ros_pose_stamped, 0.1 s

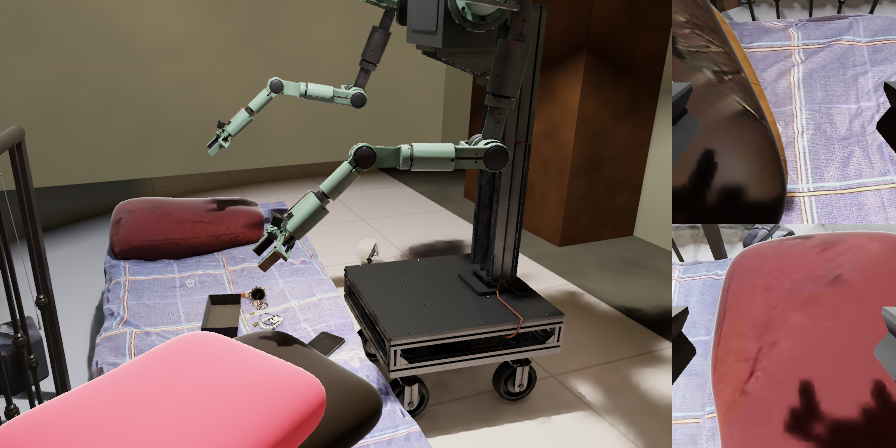R 742 -431 381, 75 0 -66, 1 -100 2, 75. L 683 459 328, 74 1 -67, 1 -100 0, 75. Base. Camera 810 1676 858, -23 -91 -34, -97 25 0
right_pose: {position: {x: 0.7419, y: -0.4313, z: 0.3809}, orientation: {x: 0.911, y: 0.010, z: 0.412, w: 0.006}}
right_gripper: {position: 0.0754}
left_pose: {position: {x: 0.6831, y: 0.4594, z: 0.3285}, orientation: {x: -0.913, y: -0.004, z: -0.407, w: 0.003}}
left_gripper: {position: 0.0754}
base: {forward: 0.0000, left: 0.0000, turn_left: 0.000}

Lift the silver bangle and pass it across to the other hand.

right_pose: {position: {x: 0.7418, y: -0.4313, z: 0.3808}, orientation: {x: 0.911, y: 0.010, z: 0.411, w: 0.006}}
left_pose: {position: {x: 0.6831, y: 0.4594, z: 0.3285}, orientation: {x: -0.914, y: -0.004, z: -0.407, w: 0.003}}
base: {forward: 0.0091, left: 0.0028, turn_left: -0.003}
